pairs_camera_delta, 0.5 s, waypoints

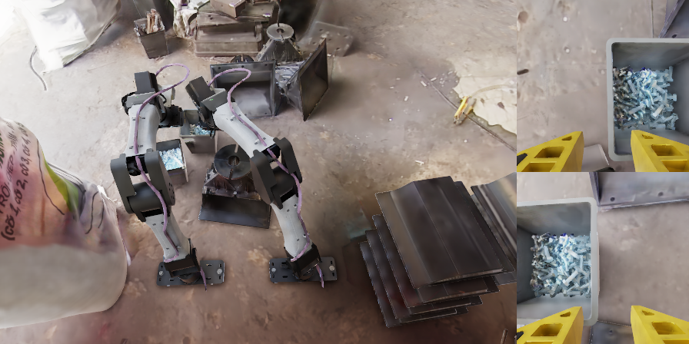R -138 -165 967, -7 -4 100, 100 1 7, 31. L -283 -175 967, 6 -4 100, 100 -7 -6, 32. Camera 921, -1 -51 -86

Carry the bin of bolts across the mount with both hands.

R: position x=-14 y=-8 z=+45 rotation rx=+2.4 ry=-0.2 rz=+0.7 grip=-1 | L: position x=+7 y=-3 z=+57 rotation rx=+1.0 ry=+0.8 rz=-1.1 grip=-1
